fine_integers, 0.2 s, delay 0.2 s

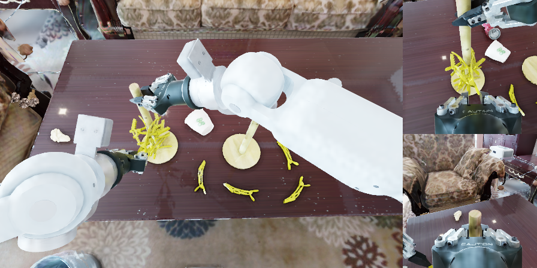R 610 152 297, 31 81 -50, 93 -36 0, 22. L 500 148 201, 50 -9 -86, -18 -98 0, 24. Camera 302 0 707, 45 -1 -89, -1 -100 1
60957,15208,29719,-19099,-13186,-11006,2154,49996,14803,20145,29752,-2649,8062,2355

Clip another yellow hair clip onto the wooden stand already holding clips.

60964,15207,29723,-19099,-13184,-11009,826,52907,14434,20060,29788,-2682,8042,1282
